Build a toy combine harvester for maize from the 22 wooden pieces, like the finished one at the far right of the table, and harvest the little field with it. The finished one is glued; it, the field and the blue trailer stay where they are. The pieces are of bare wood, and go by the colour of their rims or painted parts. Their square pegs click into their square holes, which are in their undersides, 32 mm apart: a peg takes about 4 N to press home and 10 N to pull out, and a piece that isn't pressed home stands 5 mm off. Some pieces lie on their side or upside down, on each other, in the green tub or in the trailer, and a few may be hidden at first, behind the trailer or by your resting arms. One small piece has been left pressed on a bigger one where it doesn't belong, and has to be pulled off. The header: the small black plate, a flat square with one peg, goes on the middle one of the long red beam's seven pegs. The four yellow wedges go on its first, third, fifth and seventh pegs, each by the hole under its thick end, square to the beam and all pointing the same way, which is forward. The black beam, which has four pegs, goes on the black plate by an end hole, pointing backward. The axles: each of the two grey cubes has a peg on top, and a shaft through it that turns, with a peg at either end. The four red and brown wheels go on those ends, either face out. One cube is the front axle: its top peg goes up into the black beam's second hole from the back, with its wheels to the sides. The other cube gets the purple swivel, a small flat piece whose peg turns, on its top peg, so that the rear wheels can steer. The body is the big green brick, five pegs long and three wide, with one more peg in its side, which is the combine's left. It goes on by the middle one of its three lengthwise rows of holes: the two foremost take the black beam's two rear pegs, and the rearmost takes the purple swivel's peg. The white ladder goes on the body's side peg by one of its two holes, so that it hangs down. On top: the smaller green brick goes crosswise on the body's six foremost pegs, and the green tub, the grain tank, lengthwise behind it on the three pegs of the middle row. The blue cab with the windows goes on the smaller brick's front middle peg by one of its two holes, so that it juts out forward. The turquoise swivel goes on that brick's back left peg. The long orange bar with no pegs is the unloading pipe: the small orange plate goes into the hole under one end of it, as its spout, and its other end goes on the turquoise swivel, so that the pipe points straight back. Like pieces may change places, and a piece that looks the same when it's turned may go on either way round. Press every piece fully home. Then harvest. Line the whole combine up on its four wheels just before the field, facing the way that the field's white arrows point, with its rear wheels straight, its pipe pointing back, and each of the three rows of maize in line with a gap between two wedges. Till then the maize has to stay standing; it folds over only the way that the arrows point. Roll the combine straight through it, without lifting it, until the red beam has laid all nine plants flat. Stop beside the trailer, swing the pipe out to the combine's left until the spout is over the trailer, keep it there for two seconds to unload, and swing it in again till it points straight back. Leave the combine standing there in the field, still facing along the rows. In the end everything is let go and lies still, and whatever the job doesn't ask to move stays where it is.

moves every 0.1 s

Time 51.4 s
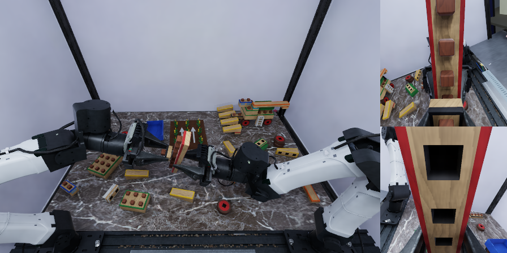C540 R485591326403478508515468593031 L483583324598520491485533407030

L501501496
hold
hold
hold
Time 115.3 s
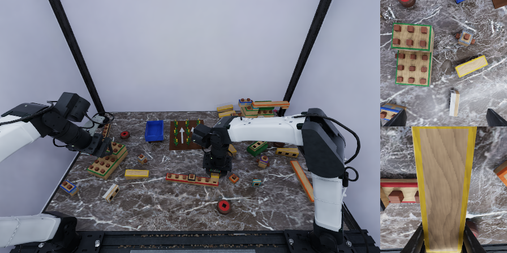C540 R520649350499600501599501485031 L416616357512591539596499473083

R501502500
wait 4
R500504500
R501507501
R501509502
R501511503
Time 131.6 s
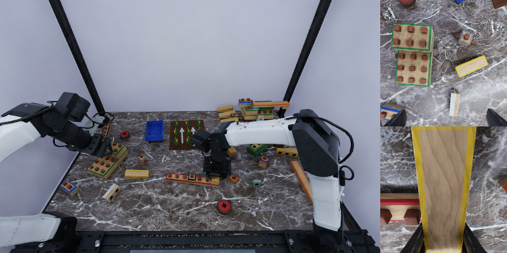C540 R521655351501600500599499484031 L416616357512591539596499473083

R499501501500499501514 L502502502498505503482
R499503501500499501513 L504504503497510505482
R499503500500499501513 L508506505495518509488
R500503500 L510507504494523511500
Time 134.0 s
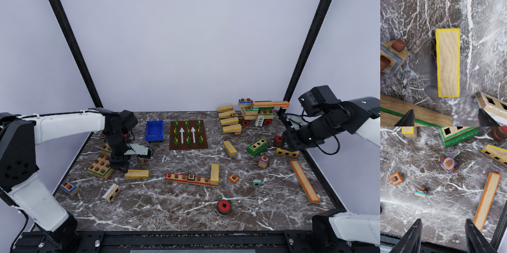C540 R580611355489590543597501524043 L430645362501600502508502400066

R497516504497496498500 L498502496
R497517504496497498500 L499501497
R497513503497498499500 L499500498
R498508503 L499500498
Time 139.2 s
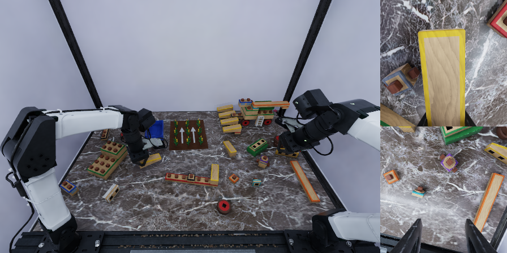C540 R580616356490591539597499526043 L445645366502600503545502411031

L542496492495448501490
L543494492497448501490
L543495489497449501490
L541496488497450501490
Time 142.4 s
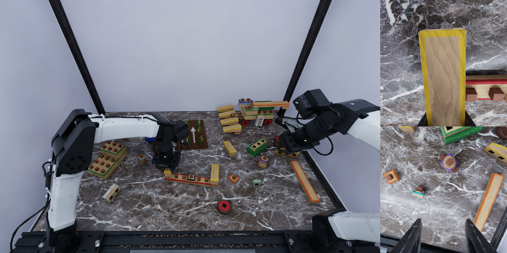C540 R580616356490591539597499526043 L473652358501600499599499485031

hold
hold
hold
hold
hold
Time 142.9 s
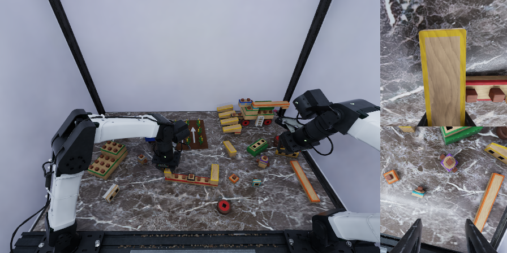C540 R580616356490591539597499526043 L473652358500600499599499485031

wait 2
L500502500
L500504500
L500504500
L500503501
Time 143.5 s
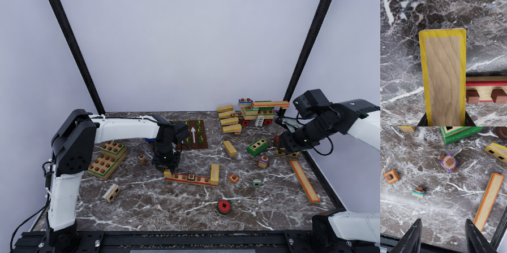C540 R580616356490591539597499526043 L473653358500600499599500485031

hold
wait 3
L500503500
L500504500
L500504500
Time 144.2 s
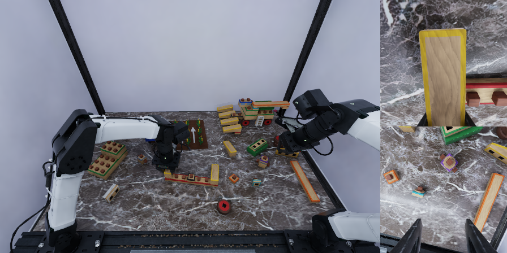C540 R580616356490591539597499526043 L473654358500600499599500485031

L500503500
hold
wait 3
L499505499499501501490
L496511497498501502490
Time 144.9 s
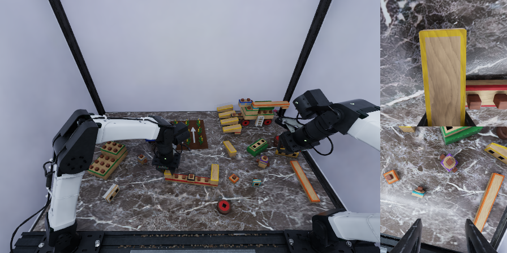C540 R580616356490591539597499526043 L473654358500600499599500485031

L495516496497501503490
L493520494496502504490
L493519494496501504490
L493517494496501504490
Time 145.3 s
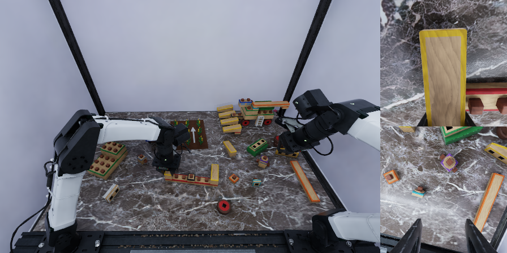C540 R580616356490591539597499526043 L473656358500600499599500484031

L493515494497501504490
L493515495497501504490
L493515495496501504490
L497505497498501502490
L500494500500501500490
L500495500
L501495501
L501495501
L501495501
L501495501
L501495501
L501495501
L501495501
L501495501
L501496501
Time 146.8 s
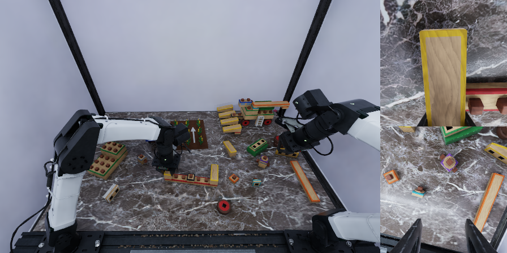C540 R580616356490591539597499526043 L473655358499600499599501484031

L502497502
L503498502
L503498502
L502499501
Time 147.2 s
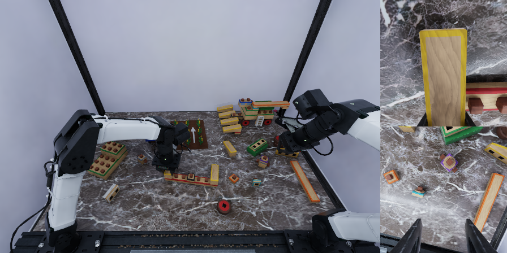C540 R580616356490591539597499526043 L473655358499600499599501484031

hold
hold
R488499515503497500522 L501501501500500499514
R476498529505494501522 L501503500500500499514
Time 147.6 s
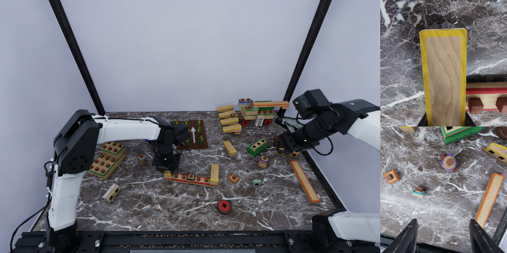C540 R579616357490591539596499527058 L473655358499600499599501483037

R458495546509491502514 L501503500500500499513
R444491560513489503500 L500503500
R433483565518489505500 L499483500
R429479564520489506500 L498464499
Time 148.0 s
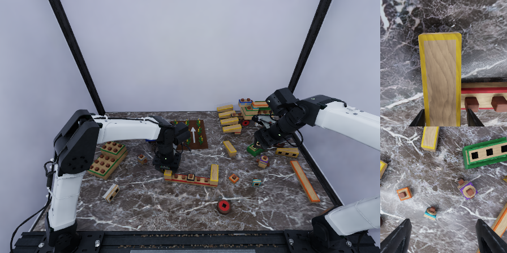C540 R563621370484591538591499540065 L474653359500600500599500483043

R426475558522491508500 L498439506501500498500
R423475555521491509500 L495423509502500497500
R421480548520492509500 L486415510503500497500
R418482543519492509500 L478412509504500497500
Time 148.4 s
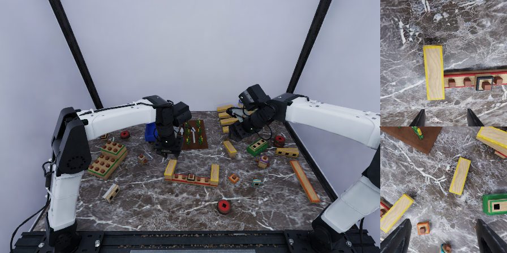C540 R539621382474585546585498552065 L478632365507600506598494482043

R416484536519492510500 L462419505504501498500
R415484532518492511500 L451425502504502498500
R414485525518493512500 L433444498505503499500
R413485521517493513500 L422458498507504499500
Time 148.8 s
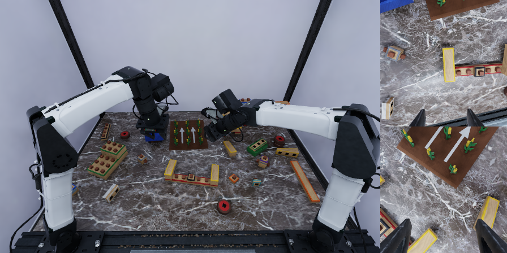C540 R514624387463579550578497562065 L465610368512598513598490482043

R412486513517493514500 L414477493509504500500
R412487508516493514500 L414491490511505500500
R413489502515494515500 L421505487513507501500
R414490498515494515500 L426512486515508501500
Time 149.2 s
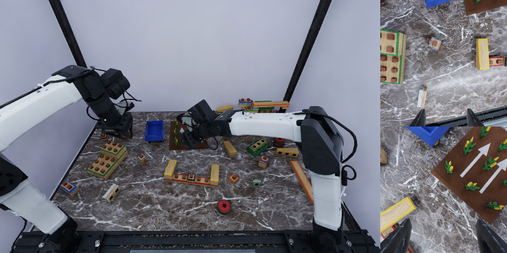C540 R489630385452571551571497570065 L436606363512597522598492480043

R418497493514494516500 L438520487517508502500
R421503489513494516500 L447525489517507503500
R429514486512495516500 L463525494515507503500
R433520485511496516500 L474524500513506503500
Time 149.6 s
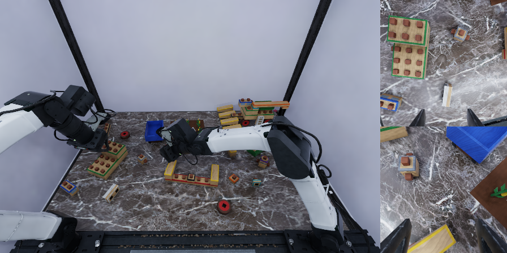C540 R467642378442565550564497577065 L418612355511593534597497476043

R442519484510497516500 L487515507509504502500
R449516485509498516500 L496510509506503501500
R457502497509500516500 L500505509504502500500
R462490509508501515500 L500506507
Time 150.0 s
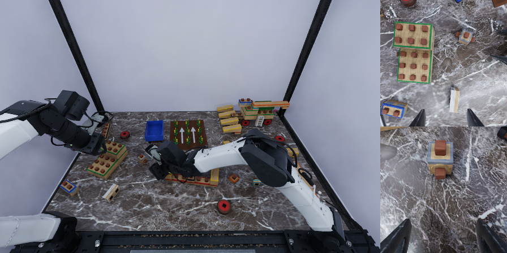C540 R456656371437561548559498581065 L416614356511591539596500473043

R500500500500500500500 L500500500500500500500
R500500500 L500500500
R509501499
R507500499
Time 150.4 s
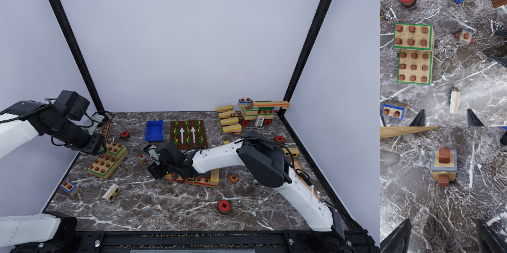C540 R454655371435558548559499581065 L416614356511591539596500472043

R507501498
R501495501501501501500
R495490504502501503500
R492486507504502505500
R488482509505503507500
R489482509505503507500
R490482510505503507500
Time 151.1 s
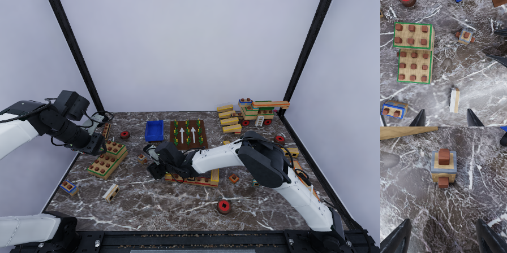C540 R453656372435558549559499581065 L416614356511591539596500472043

R491482509504502507500
R491482509504502506500
R491482508504502506500
R491482508504502506500
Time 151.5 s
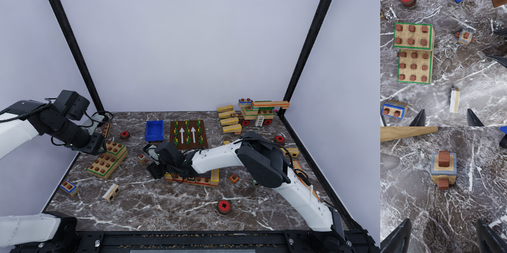C540 R453655372434557550559499580065 L416614356511591539596500472043

R493483508504502506500
R495486506503502504500
R498492504502501503500
R499496502
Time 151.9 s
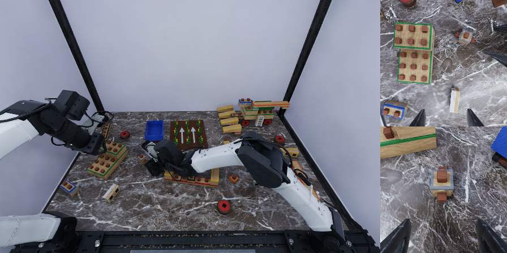C540 R451651374432552552561499580065 L416614356511592539596500472043

hold
R501502499
R501502499
R501502499
R501502499
R501502499
R501502499
R501502499
R501502499
R501502499
R501502499
R501502499
R501502499
R501502499
R501502499
R498505502
R495509505
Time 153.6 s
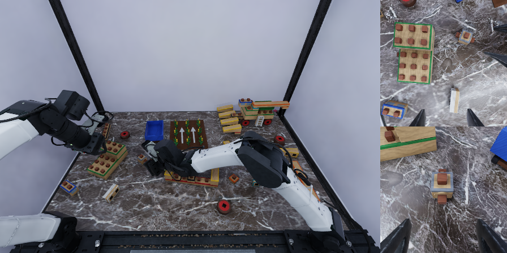C540 R451651374432551552561499579065 L416614356511592539596500472043

R489512509
R483514512
R479512515
R479512517
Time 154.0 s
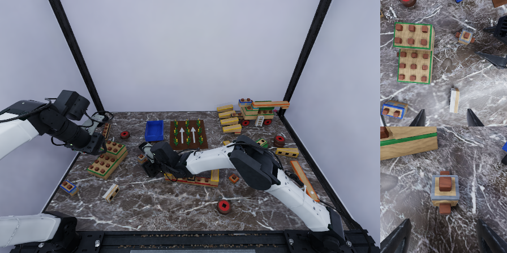C540 R446656376432551553561499579065 L416614356511592539596500472043

R482509517
R486509516
R493506510
R496503505
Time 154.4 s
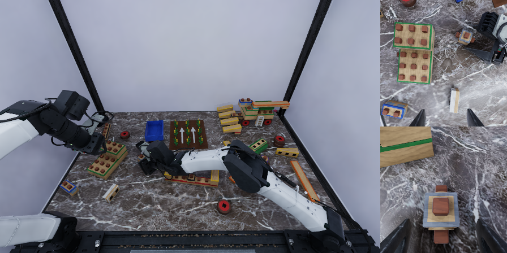C540 R442659381432551553562499579065 L416614356511592539596500472043

hold
R498498501
R497497501
R497498501
